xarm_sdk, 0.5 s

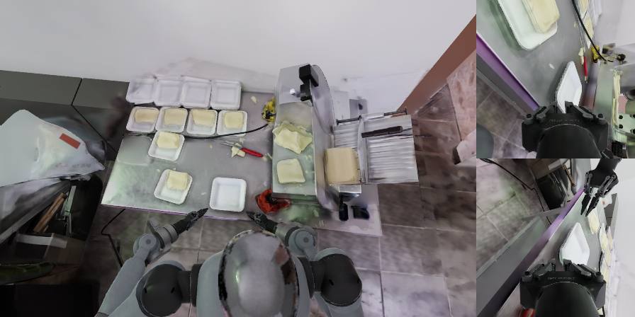R 268 -26 43, 53 61 -59, 49 35 80, 16. L 296 160 50, 54 -68 -49, 29 -40 87, 16. Camera -3 30 1306, 39 -2 -92, -6 -100 -1
right.set_servo_cartesian([268.1, -25.8, 43.3, 126.6, -6.6, 134.2])
right.set_gripper_position(134)
left.set_servo_cartesian([295.6, 159.7, 50.4, 119.6, -1.4, 37.9])
left.set_gripper_position(133)

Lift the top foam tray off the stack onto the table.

right.set_servo_cartesian([268.1, -25.6, 43.3, 126.5, -6.6, 134.2])
right.set_gripper_position(129)
left.set_servo_cartesian([303.3, 150.5, 39.1, 119.7, -1.3, 38.0])
left.set_gripper_position(131)
